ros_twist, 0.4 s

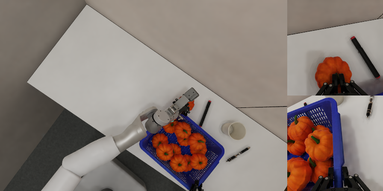R 462 -223 92, 77 22 -60, -2 -93 -37, 17. L 722 49 87, 60 -28 -75, -18 -96 21, 5. Camera 566 191 1012, 6 5 -100, 63 -78 0

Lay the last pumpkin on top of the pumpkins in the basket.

right_twist: {linear: {x: 0.000, y: 0.000, z: 0.000}, angular: {x: 0.00, y: 0.00, z: 0.00}}
right_gripper: {position: 0.000}
left_twist: {linear: {x: -0.024, y: 0.000, z: 0.182}, angular: {x: 0.00, y: 0.01, z: 0.00}}
left_gripper: {position: 0.000}
